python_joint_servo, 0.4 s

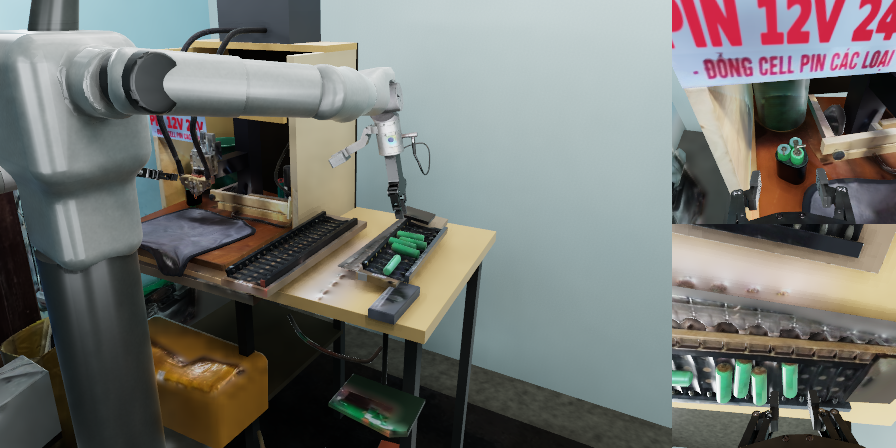R joints 83 21 -94 -40 -10 -2 79, 587 -284 88, 7 -18 -98, 93 37 0, 29. L joints 44 12 -16 -134 -21 22 2, 364 324 107, 94 7 -34, 7 -100 0, 56. Camera -418 -939 515, 71 60 -36, 65 -76 0
right.servo_j([1.450, 0.361, -1.634, -0.692, -0.177, -0.036, 1.387])
right.gripper.move(0.029)
left.servo_j([0.776, 0.210, -0.279, -2.333, -0.361, 0.377, 0.043])
left.gripper.move(0.056)

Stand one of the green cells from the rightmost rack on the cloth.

right.servo_j([1.443, 0.336, -1.729, -0.646, -0.107, -0.048, 1.324])
right.gripper.move(0.028)
